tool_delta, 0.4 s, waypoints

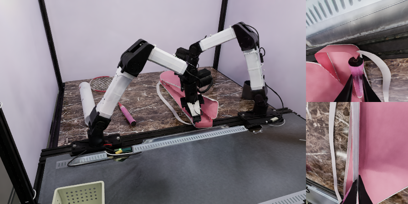R 168 552 1142, -26 97 -3, 87 24 42, 1. L 196 576 913, 19 97 14, -98 20 -3, 21. Camera 618, 0 49 87, 100 0 0

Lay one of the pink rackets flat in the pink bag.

R498499500500500499499 L504469510501497492494
